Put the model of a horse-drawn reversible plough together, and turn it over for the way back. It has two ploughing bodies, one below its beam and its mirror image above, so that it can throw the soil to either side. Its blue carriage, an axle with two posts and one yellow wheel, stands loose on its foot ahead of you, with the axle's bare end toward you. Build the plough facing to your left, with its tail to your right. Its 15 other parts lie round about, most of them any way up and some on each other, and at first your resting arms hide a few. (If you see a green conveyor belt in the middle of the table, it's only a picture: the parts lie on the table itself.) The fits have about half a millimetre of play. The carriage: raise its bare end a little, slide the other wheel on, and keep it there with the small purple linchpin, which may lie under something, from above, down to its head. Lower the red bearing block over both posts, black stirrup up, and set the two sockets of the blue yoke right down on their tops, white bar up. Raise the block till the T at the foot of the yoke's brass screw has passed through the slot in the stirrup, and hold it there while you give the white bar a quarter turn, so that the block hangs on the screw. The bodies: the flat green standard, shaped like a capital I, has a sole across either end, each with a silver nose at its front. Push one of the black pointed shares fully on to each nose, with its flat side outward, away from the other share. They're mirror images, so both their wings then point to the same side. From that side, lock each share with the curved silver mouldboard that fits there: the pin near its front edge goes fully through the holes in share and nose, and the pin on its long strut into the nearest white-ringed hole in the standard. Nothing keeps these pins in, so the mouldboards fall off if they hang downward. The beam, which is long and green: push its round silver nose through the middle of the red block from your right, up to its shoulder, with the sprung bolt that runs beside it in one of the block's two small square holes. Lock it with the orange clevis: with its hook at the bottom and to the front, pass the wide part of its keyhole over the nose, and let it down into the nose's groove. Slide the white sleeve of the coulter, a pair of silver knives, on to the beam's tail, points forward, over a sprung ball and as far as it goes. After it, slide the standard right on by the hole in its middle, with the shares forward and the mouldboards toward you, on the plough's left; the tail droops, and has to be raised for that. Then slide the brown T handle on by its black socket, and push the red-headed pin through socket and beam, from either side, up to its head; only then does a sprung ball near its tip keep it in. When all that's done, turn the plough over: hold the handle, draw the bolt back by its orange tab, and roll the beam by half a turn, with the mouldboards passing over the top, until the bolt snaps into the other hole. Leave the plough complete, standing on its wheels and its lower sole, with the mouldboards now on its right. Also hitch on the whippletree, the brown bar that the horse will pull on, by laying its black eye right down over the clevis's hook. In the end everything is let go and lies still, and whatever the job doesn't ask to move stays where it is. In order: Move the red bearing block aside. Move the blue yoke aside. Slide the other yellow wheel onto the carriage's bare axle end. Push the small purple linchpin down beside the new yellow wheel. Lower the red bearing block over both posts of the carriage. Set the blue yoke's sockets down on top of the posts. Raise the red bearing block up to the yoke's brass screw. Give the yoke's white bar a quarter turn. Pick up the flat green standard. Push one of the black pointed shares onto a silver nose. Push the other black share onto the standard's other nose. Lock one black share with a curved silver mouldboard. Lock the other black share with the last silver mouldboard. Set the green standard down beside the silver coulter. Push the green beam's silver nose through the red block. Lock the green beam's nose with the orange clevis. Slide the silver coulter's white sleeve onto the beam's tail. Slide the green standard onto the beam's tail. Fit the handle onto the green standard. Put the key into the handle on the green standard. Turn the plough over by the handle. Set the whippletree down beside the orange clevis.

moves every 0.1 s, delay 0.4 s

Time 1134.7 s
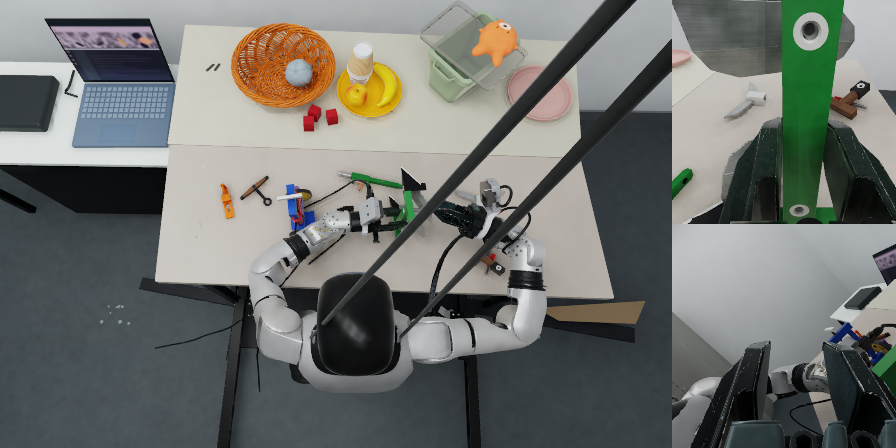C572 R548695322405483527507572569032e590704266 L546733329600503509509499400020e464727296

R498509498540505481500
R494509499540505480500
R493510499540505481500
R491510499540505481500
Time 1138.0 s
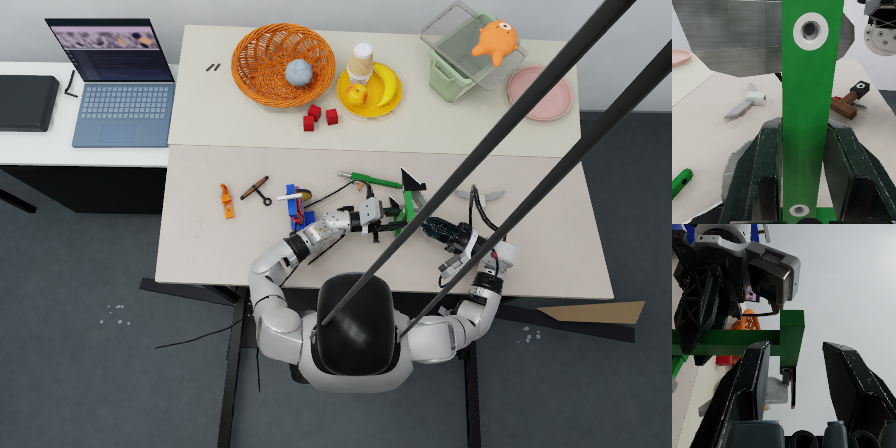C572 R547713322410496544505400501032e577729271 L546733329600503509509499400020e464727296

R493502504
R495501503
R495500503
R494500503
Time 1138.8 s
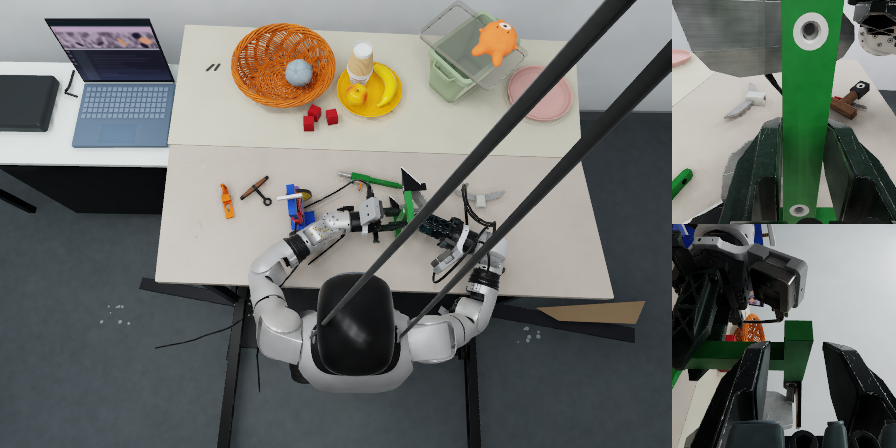C572 R543714324409498542503400503032e576729272 L546733329600503509509499400020e464727296

R501499500501500500468
R500499500501500500482
R500500500500500500484
R500500500500500500484
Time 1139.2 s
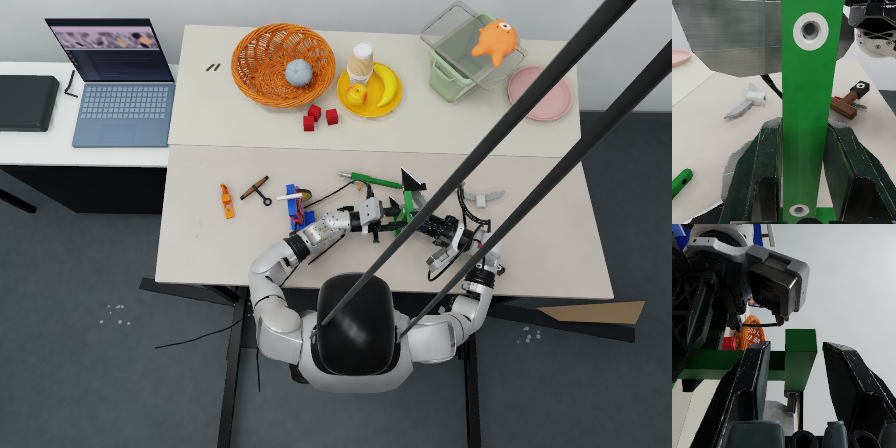C572 R540714325409498542503400503025e574730273 L546733329600503509509499400020e464727296

R500500500500500500484
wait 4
L500500501500500500516
L500500501500500500516
L500500500500500500513
R500497500 L498505501
R500497500 L499505501
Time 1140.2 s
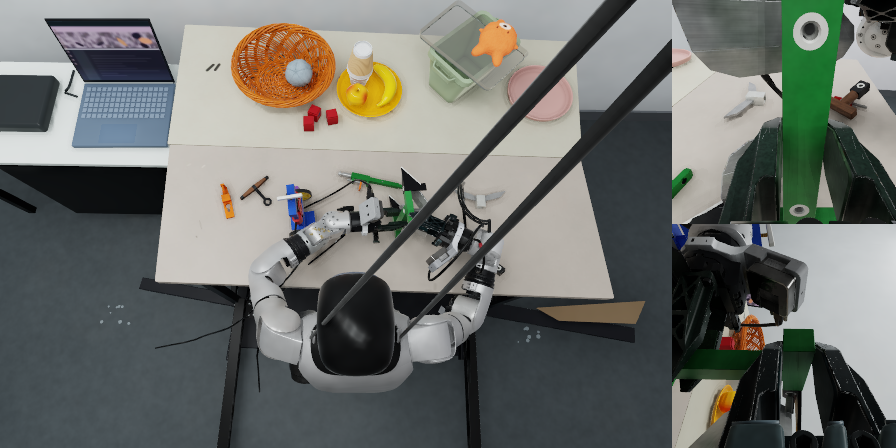C572 R540714325409498542504400502016e574730273 L546733329600503509509499400020e464727296

R500498500 L499504501
L499504501
L497500500
L495497500
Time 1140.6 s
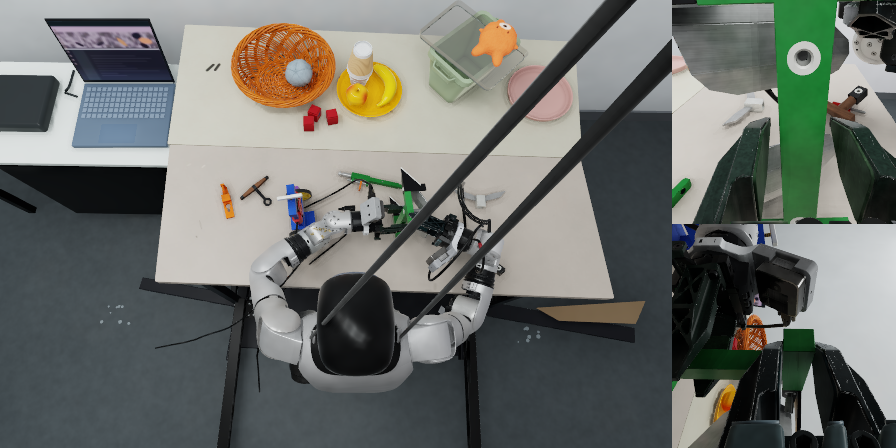C572 R540714325409499542503400503016e574730274 L546731329600501508508500400034e464727296

L490490499
L486484498
L484480497
L484478497
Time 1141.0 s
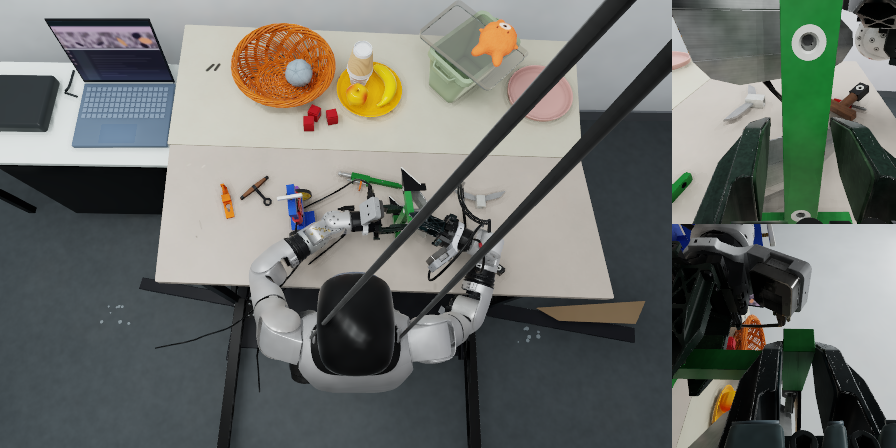C572 R540714325409498542503400503016e574730274 L546732329600502508508499400034e464727296

L484477497
L484477498
L490483498
L497490498
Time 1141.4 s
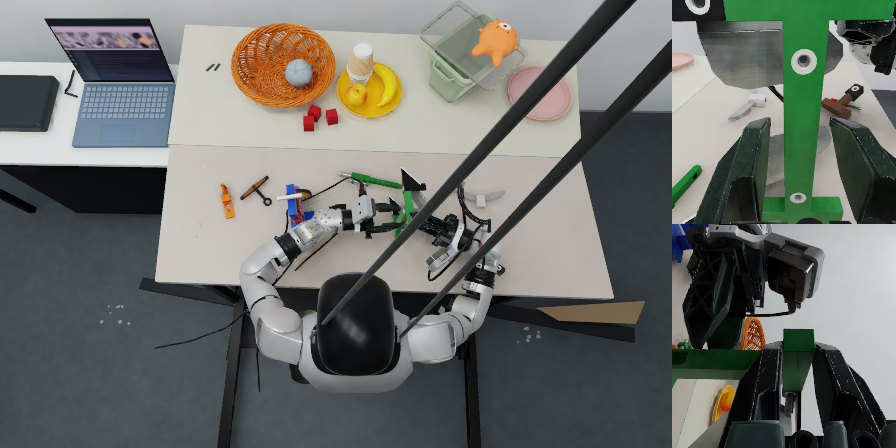C572 R540714325409498542503400503016e574730274 L540728329600503508508499400034e459724296

L500495499
L500496501
L500496501
L500497501
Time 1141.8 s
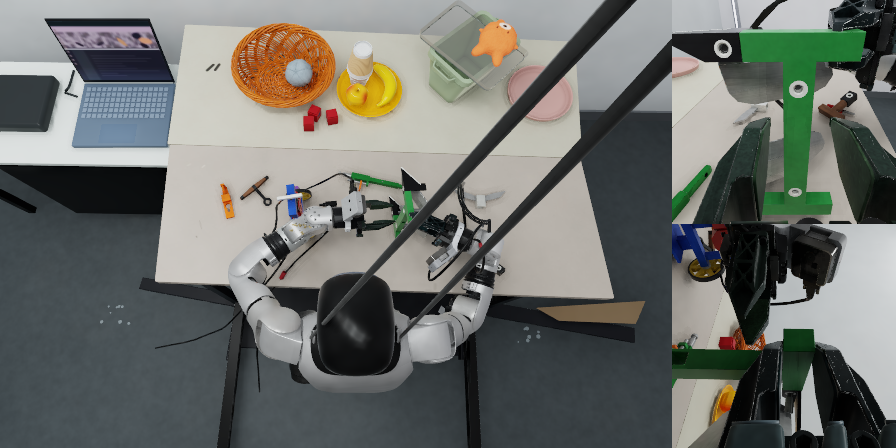C572 R540714325409498542503400503016e574730274 L536723328600503508509498400034e454721295

L500498501
hold
hold
hold
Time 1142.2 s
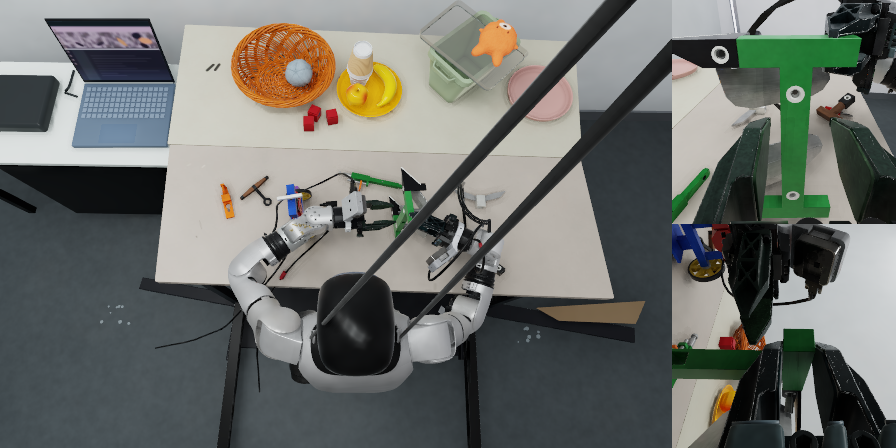C572 R540714325409498542503400503016e574730273 L536722328600502508508499400034e453721295

hold
R501499509495510491490 L493481494
R502498517490519482490 L486462487499499499500
R504498524487527475490 L476467475
R506498526486529473490 L472484466
R508500526485529473490 L474516469
R508501525485529473490e517473513 L480535475501502500500
R509509523483528473490e516466517 L490528486502502500500
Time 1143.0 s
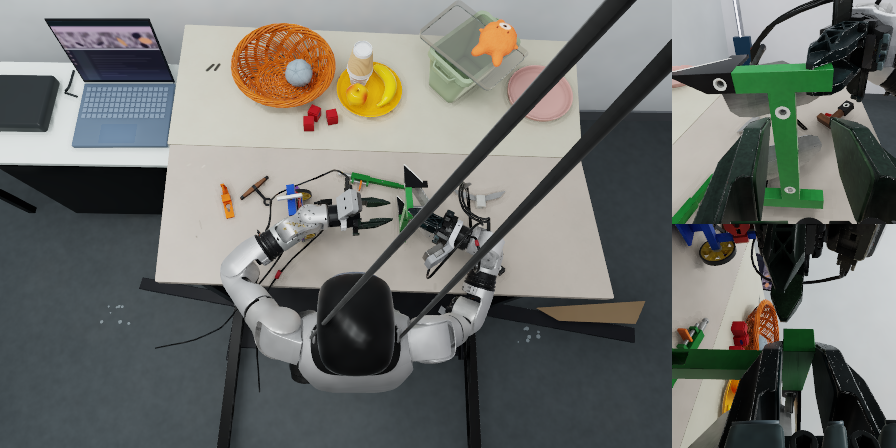C572 R540713327413508549495400507016e574731273 L533716327600502510510500400034e450718295

R511515522482528473490 L496514493
R513526521481526474490 L499504499
R518534520479525472490e497468528 L499505500
R524549518476521470490e495473524 L499504500
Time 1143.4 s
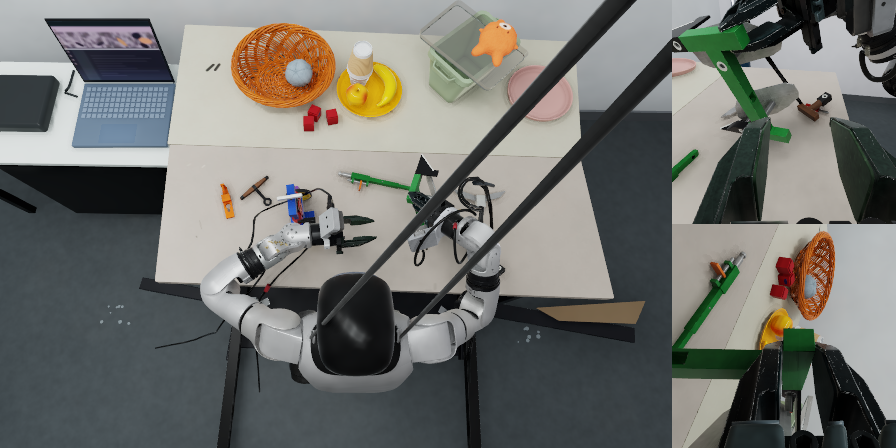C572 R542712337446545571466411531016e578724277 L524719317600501509509497400034e441718285

R529560515475519470490 L499504500
R528568512474516471490 L500504499
R529566511475514471490 L500503500e501505498
R531562512476513470490e473495526
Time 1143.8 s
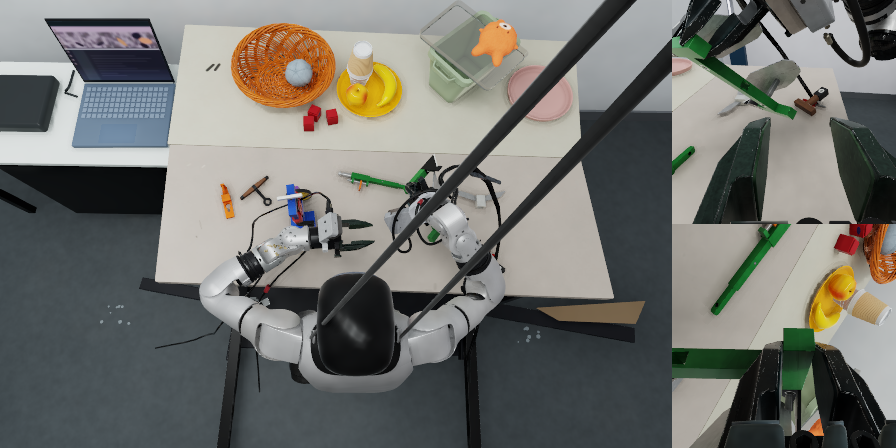C572 R543718344483571568452433557016e579713286 L523721316600501508508499400034e440718284

R532561511476513470490e465495527
R528551506483510477490
R521543501489507486490
R518520501496505492490
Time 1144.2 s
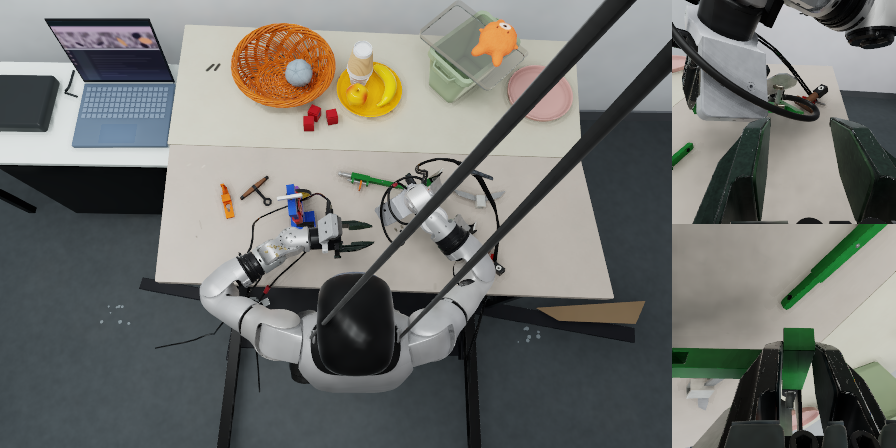C572 R549740348517588545446471579016e572710294 L523722315600502508508498400034e440719283

R511507501499503495490
R508499501500502496490
R506497501500502497490
R506497501500502497490
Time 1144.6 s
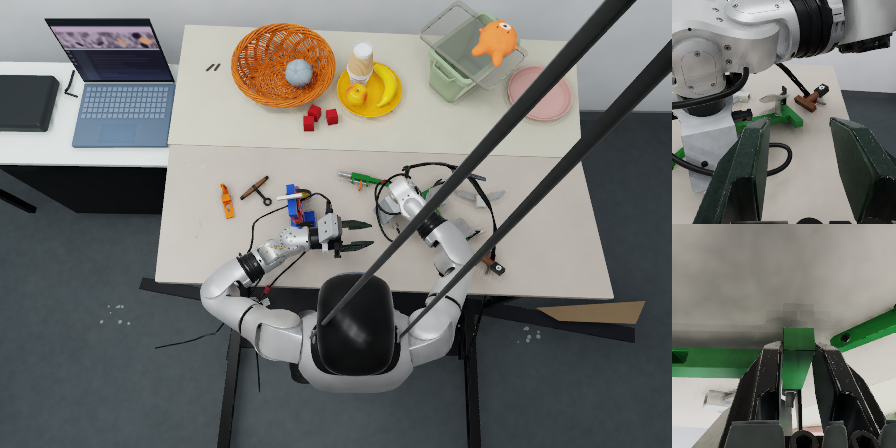C572 R555757350539588527449497586016e563711300 L523722316600502509509498400034e441719283

R505497501500502497490
R503496501
R502497501
R502497501
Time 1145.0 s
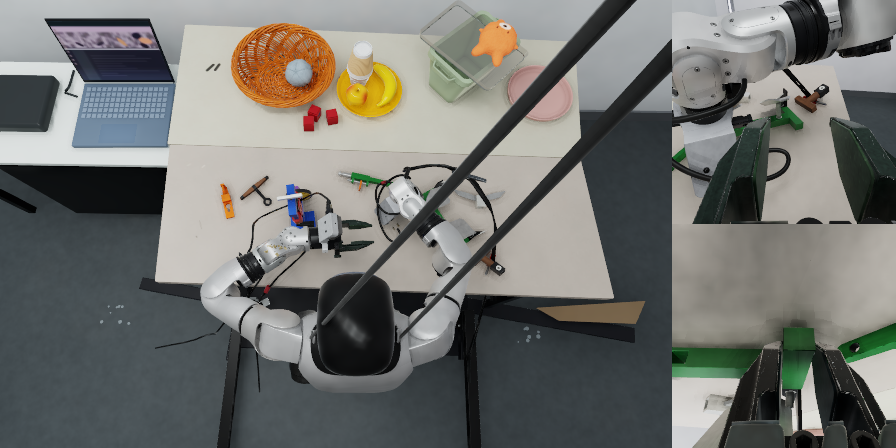C572 R556759351541588525450499587016e562711300 L523722316600502508509498400034e441719283

hold
hold
hold
hold
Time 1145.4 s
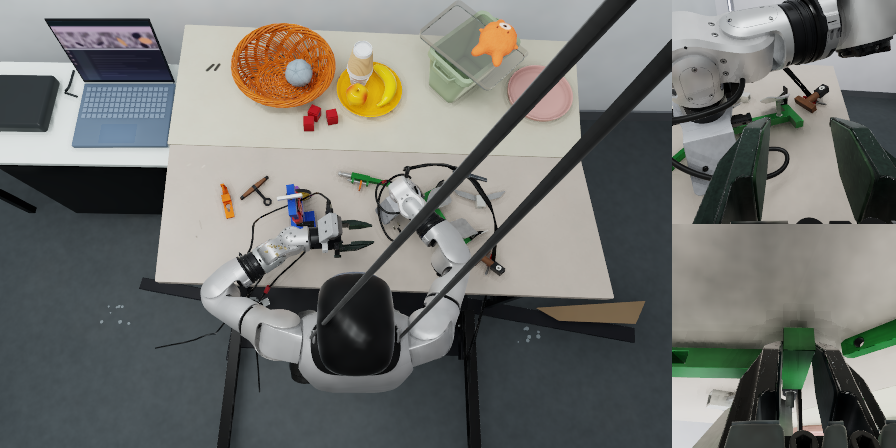C572 R557759351543587524451500587016e561711301 L523722316600502508509498400034e441720283

hold
R500502500
R500505500
R500507500500499500490
R499508499
R500507498
R499506498
R499505499
R499504498
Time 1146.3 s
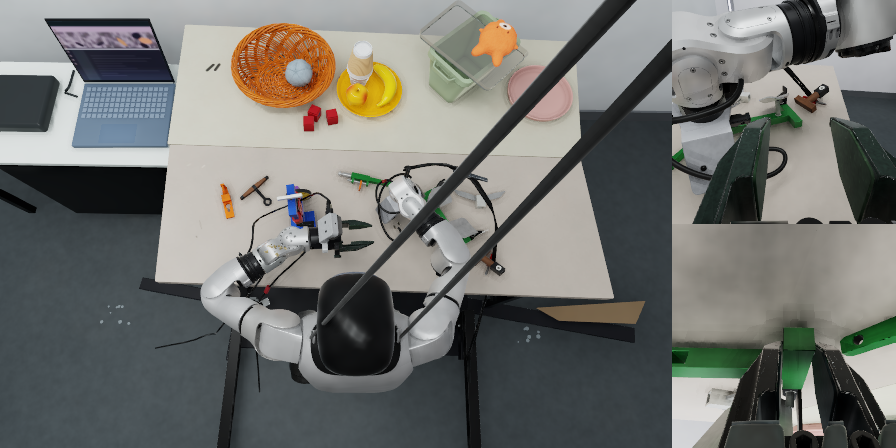C572 R557759351543586525451499587016e561711301 L523722316600502508509498400034e441720283

R500504498
R500503498
R500502499
R500502499
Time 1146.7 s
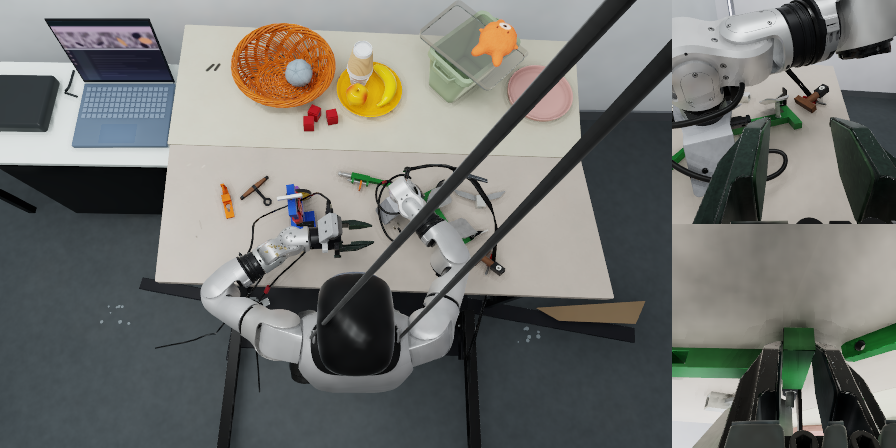C572 R557760351543586525451499587016e561712301 L523722316600502508509498400034e441720283

R500502499
R500502499
hold
hold
hold
hold
R500500500
hold
hold
hold
R500500500500500500516
R500500500500500500516
R500500500500500500513
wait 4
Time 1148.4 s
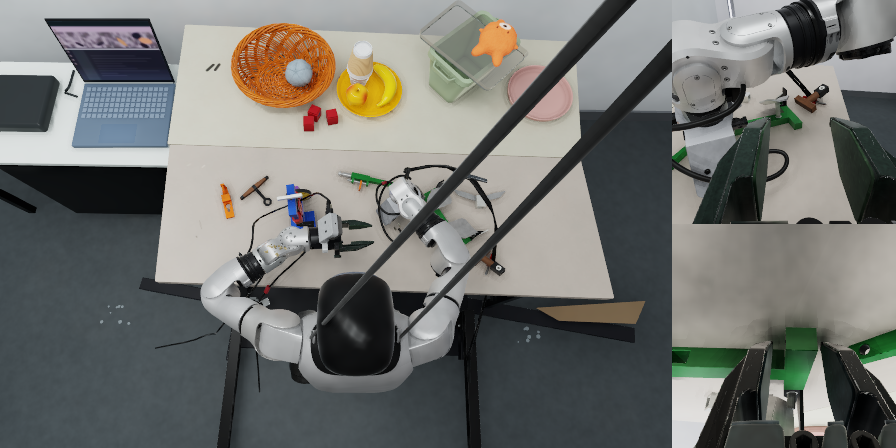C572 R558760351544586525450500587030e561712301 L523722316600502508509498400034e441720283

R498498500
R498496500
R494489498
R492482496
R489476495
R488474496e504482504
R491482498e503484503
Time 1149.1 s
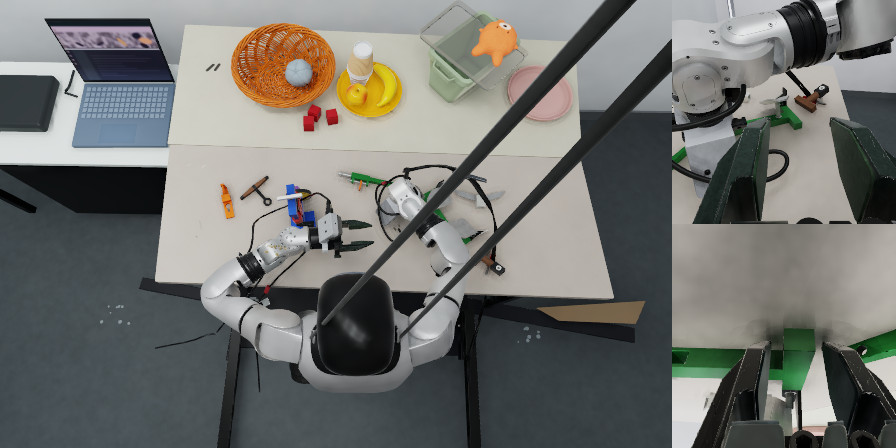C572 R557760351544586525450500586031e561712301 L523722316600502508509498400034e441720283

R496492497
R498501497
hold
R500497500
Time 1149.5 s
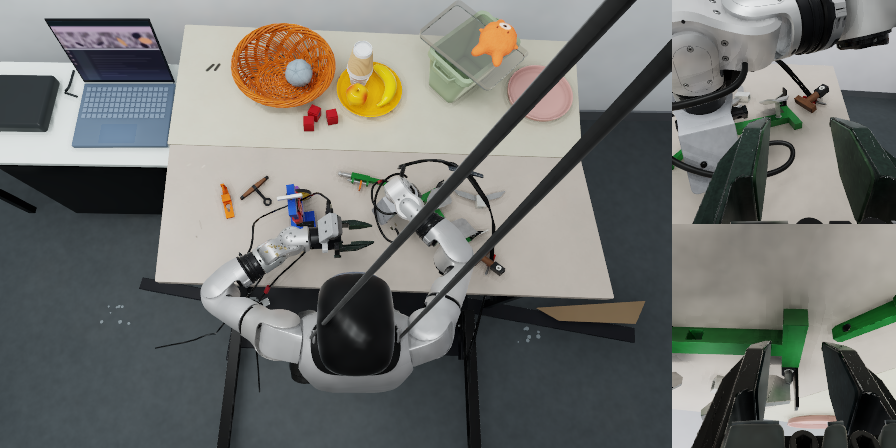C572 R554753350544586526449500586031e562709301 L523722316600502508509498400034e441720283

R500497501
R500497501
R500498501
hold
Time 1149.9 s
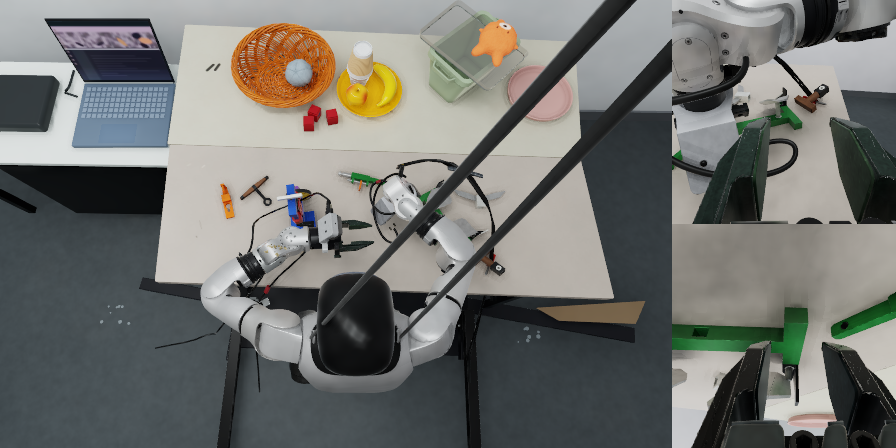C572 R553753349544586525450500586031e562707301 L523722316600502508509498400034e441720283

hold
L494478502500498501540
L489456504500497503540
L486439505499496504533
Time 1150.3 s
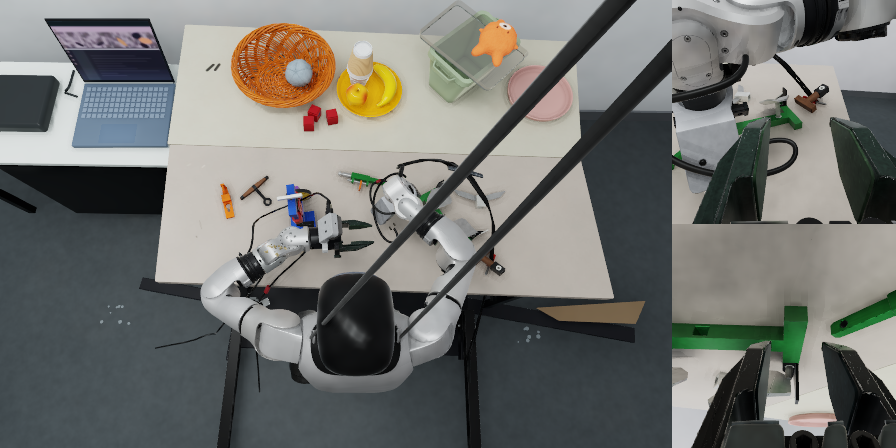C572 R553752349544586525450500586031e562707301 L523722316600502508509498400034e440719283

L487437504497496504514
L482441506496494505505
L478443508496493506500
L465460517495488509500
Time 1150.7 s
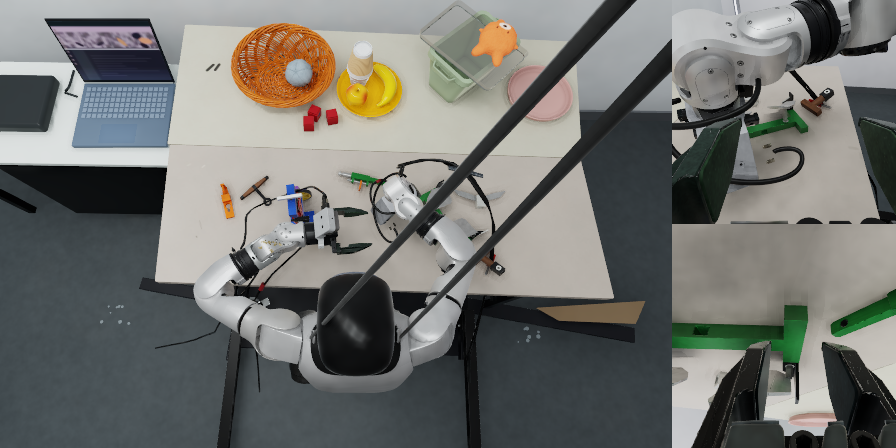C572 R553752349544586525450500587031e563707301 L521716317599505511511500401068e439715284

L453475525494484513500
L444498530494481515500
L443510530494481516500
L441520532495480517500
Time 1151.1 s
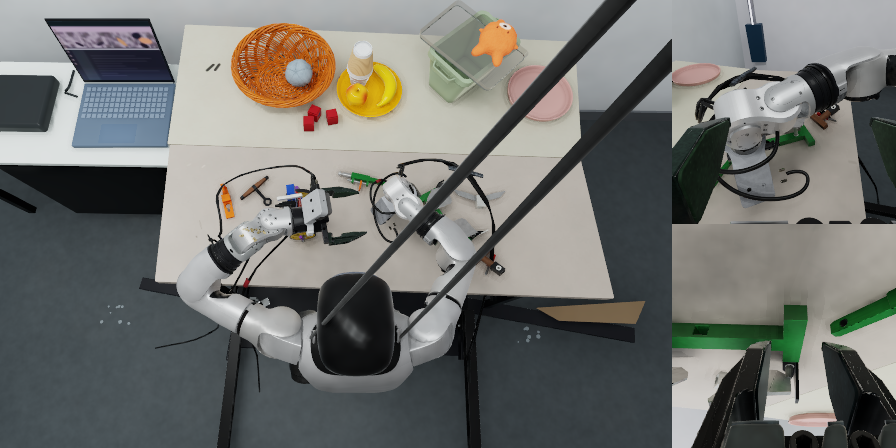C572 R553752349544586525450500587031e563707301 L514692319597513518518502402081e435698283

L441523532496480518500
L439523532497479518500
L439523531497479518500
L438523531497479518500
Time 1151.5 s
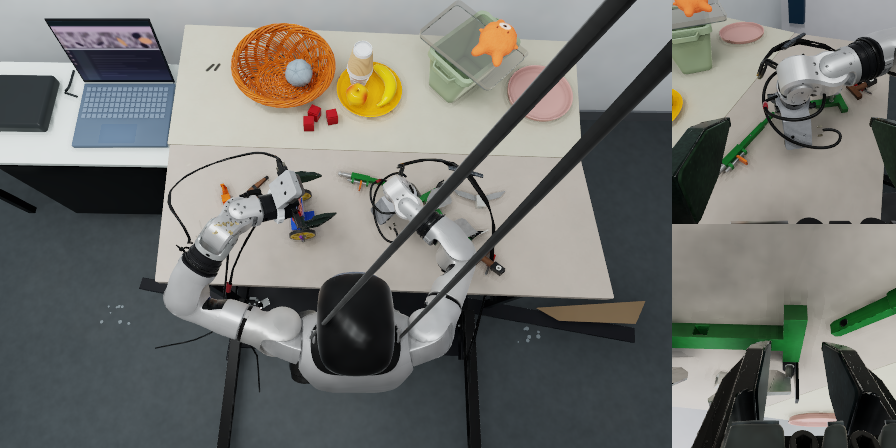C572 R553752349544586525450500587031e563707301 L496691328588532535537501407081e433690277

L438523531497479518500
L440529529497480517500
L443534527497481517500
L452544522498484514500
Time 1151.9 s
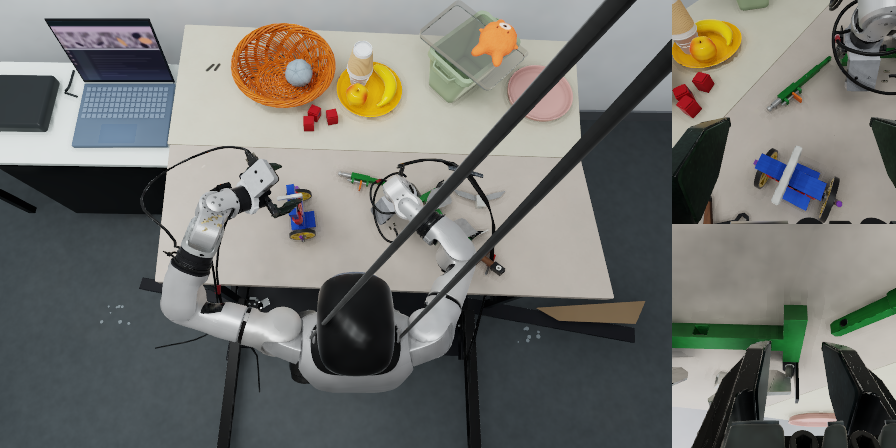C572 R553752349544586525450500587031e563707301 L477699337569551551556507417081e433689275

L461551518499487512500
L472556513500491508500
L479554512502493506500
L484554511502495504500e499525503
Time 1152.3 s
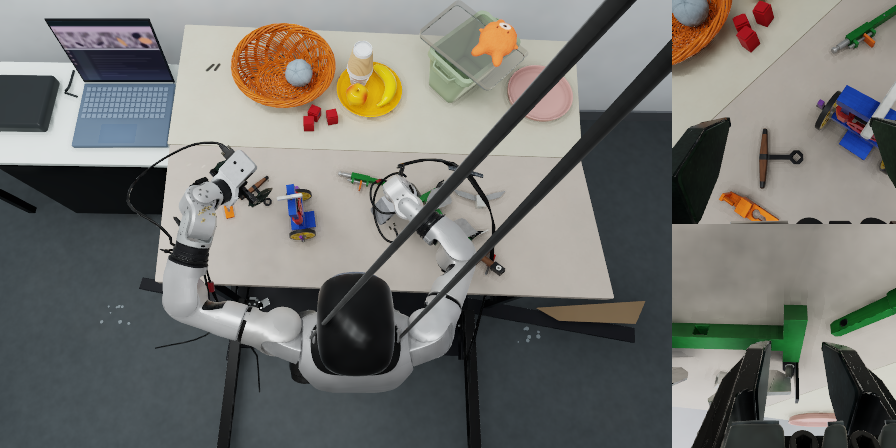C572 R553752349544586525450500587031e563707301 L458710346546565561570516430081e433690276

L485554511502495504500e501528505
L483551513504495505500
L480549513505494506500
L484532508503496505500
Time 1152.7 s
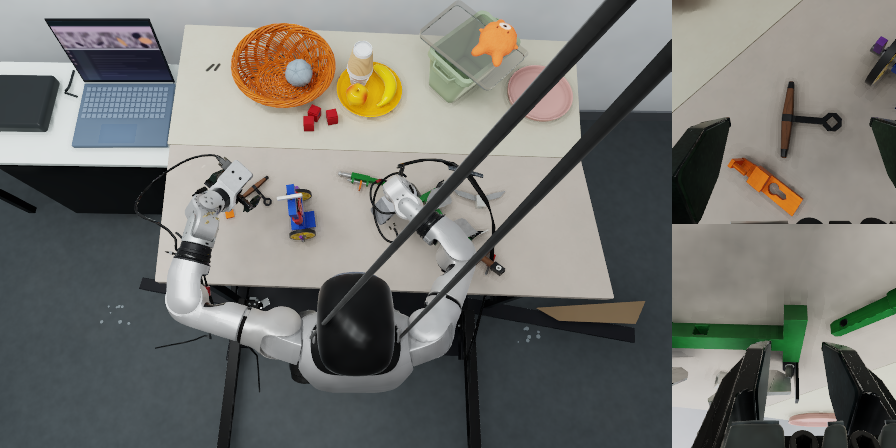C572 R553752349544586525450500587031e563707301 L449732349533572562574521436081e433696276

L488513504502498504500
L492498503502499502500
L495497502
L496498502
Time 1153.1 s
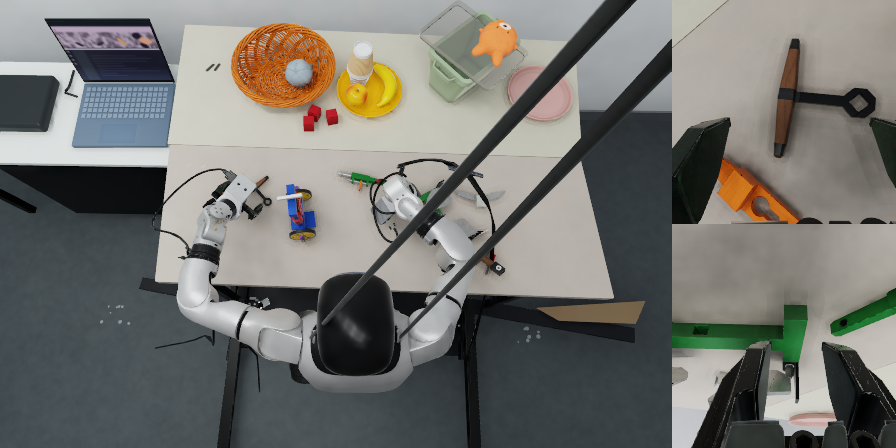C572 R553752349544586525450500587031e563707301 L446752352528572564577523440081e434706279

L496498502
L496498501
L498498501
hold
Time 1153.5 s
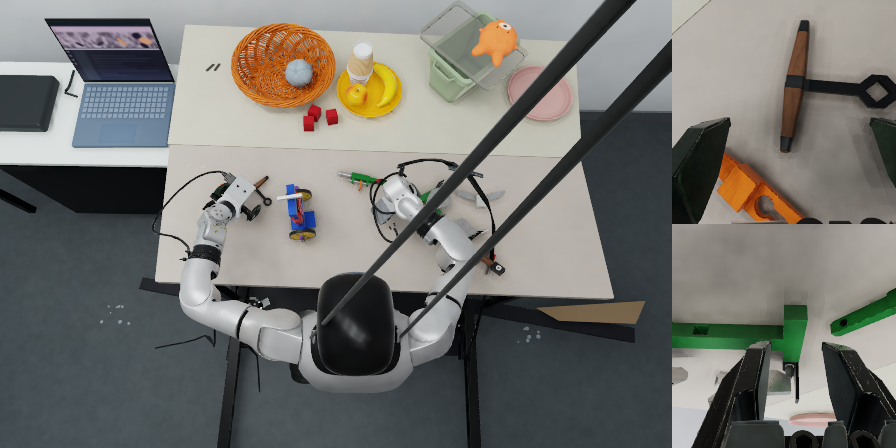C572 R553752349544586525450500587031e563707301 L444754353526572564577525441081e434708279

hold
hold
hold
L500502501500500500460
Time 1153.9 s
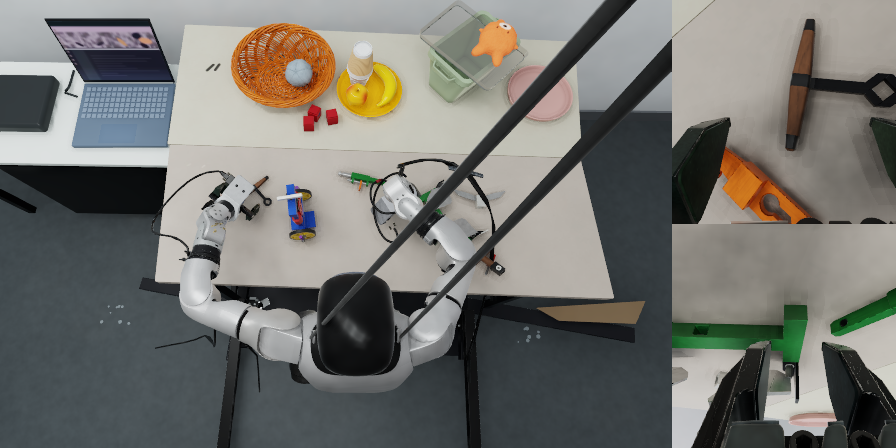C572 R553752349544586525450500587031e563707301 L444754353525572565577526442081e434708279

L501504503500500500460
L501505505501500500460
L503506505501500500473
L502506505500500500486
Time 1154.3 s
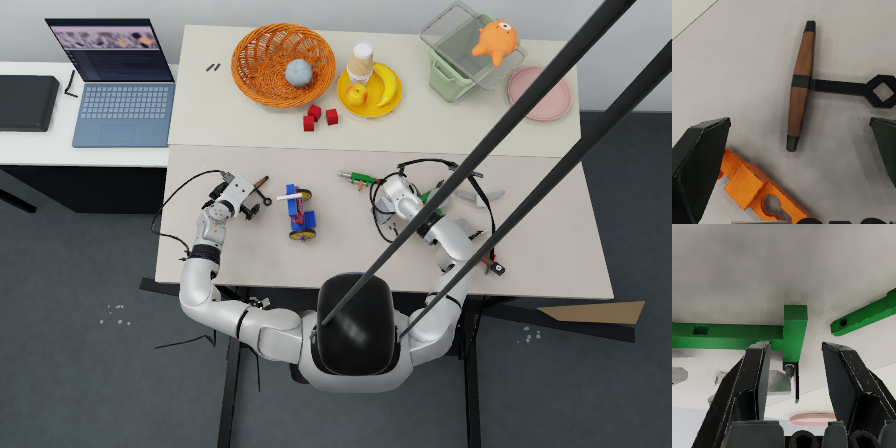C572 R553752349544586525450500587031e563707301 L443754353525572565577526442074e434708279

L503506505
L503507505
L502506503
L503506504
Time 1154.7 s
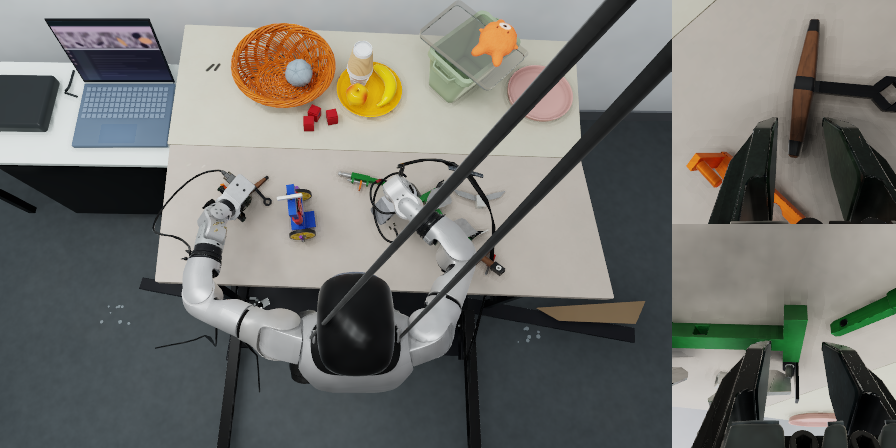C572 R553752349544586525450500587031e563707301 L444755355525571566577527442024e435709281

L503506505
L504507506
L503505504
L502503501500500500478
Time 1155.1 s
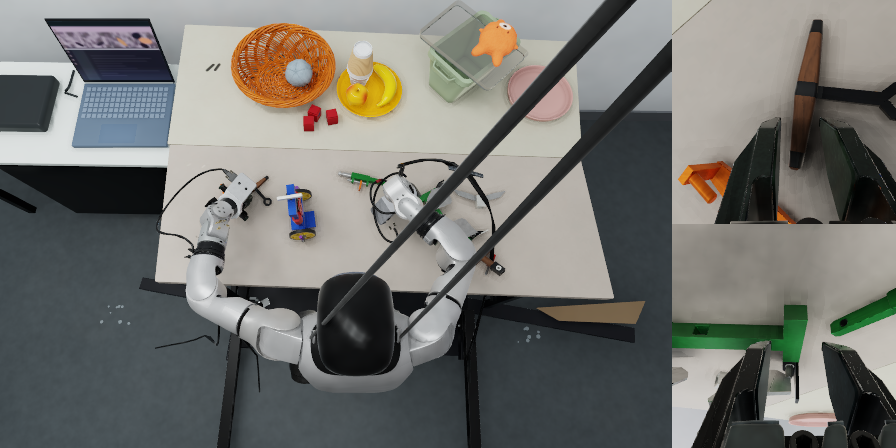C572 R553752349544586525450500587031e563707301 L444757356524571566577527442022e436710282

L502501500500500500478
L502501500500500500489
L502502500500501500489
L502501500500501500489
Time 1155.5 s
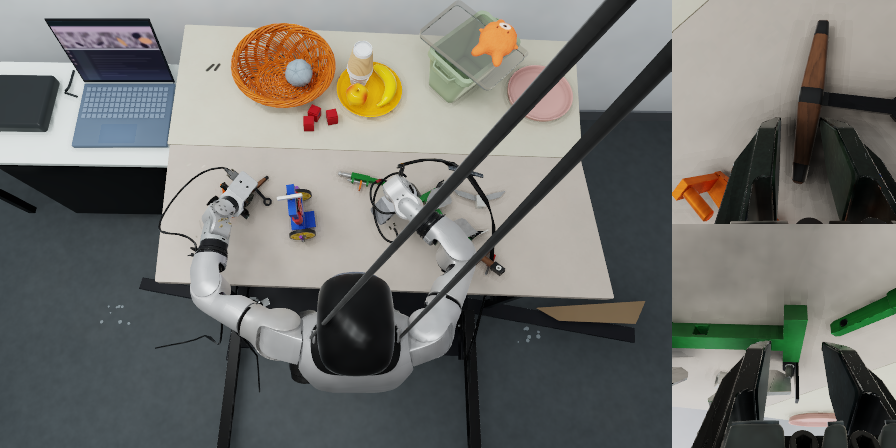C572 R553752349544586525450500587031e563707301 L444759358524571566577527443017e438712284

L502501500
hold
hold
hold
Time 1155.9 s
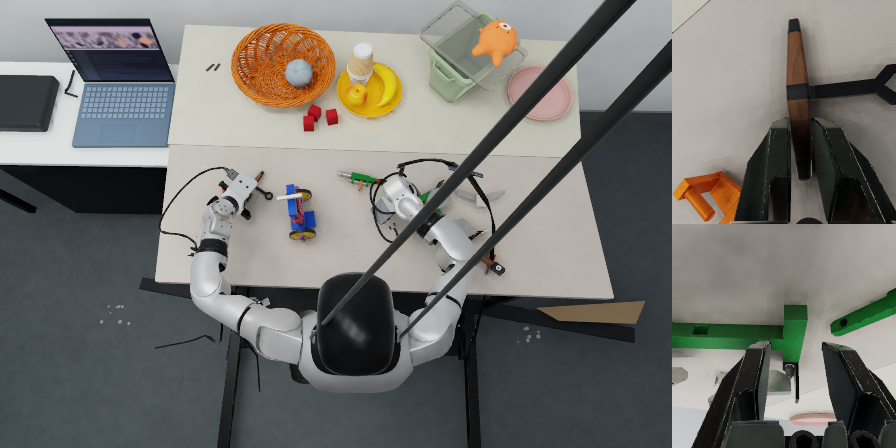C572 R553752349544586525450500587031e563707301 L444759358524571566577527443012e438712284

L501489499499496498490
L501477498498492497490
L502478497497480493490
L504485497496470491490
L506496495494465488490
L504501494493463488490
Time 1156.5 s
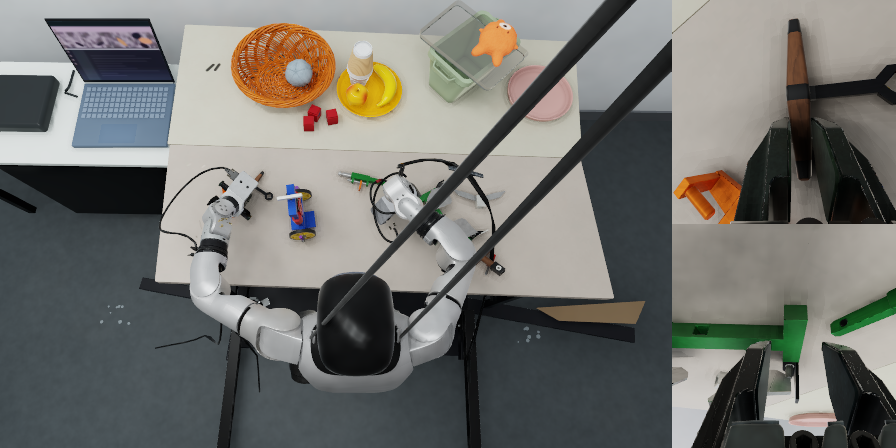C572 R553752349544586525450500587031e563707301 L444758358523572566578527444012e438711284

L504509494494470489490
L503513495495476492490
L500509498498486495490
L498503499499493498490
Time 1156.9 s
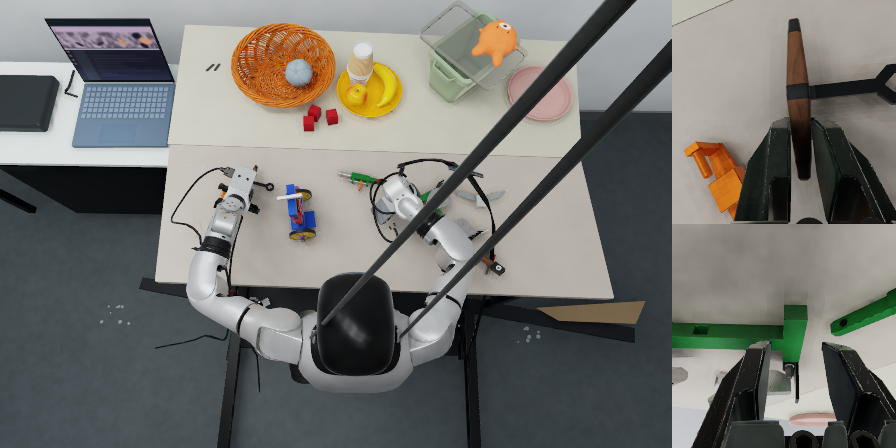C572 R553752349544586525450500587031e563707301 L445753357506573568595517473012e437710284

L497498500
hold
hold
hold
